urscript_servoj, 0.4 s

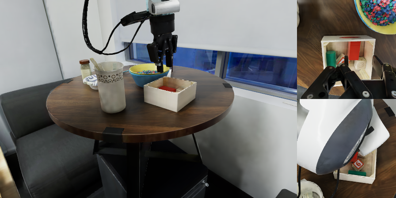R joints -23 8 10 -118 2 134 70, 596 -128 113, 13 2 -99, 99 9 14, 52. Camera 146 -492 256, 65 64 -41, 70 -72 -3
servoj([-0.4073, 0.1478, 0.1830, -2.0532, 0.0357, 2.3381, 1.2195])
rq_move(104)

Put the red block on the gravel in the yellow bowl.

servoj([-0.4068, 0.1612, 0.1772, -2.0412, 0.0212, 2.3471, 1.2424])
rq_move(105)
